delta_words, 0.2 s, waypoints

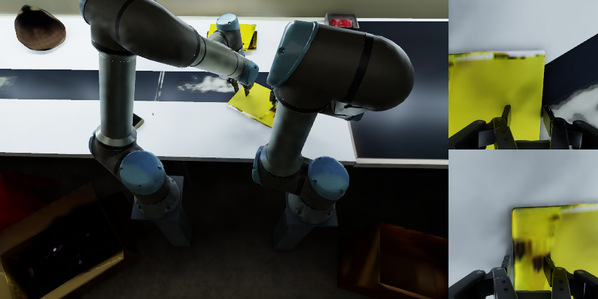R 204 953 704, -18 97 13, -78 -23 58, 48. L 58 951 810, 19 97 -12, -81 22 54, 48. Camera 970, -1 87 49, 100 2 0

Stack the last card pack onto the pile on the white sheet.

R left 1 up 1 away 2 tipaway 0 close 1 L right 2 down 1 near 2 tipaway 0 close 1
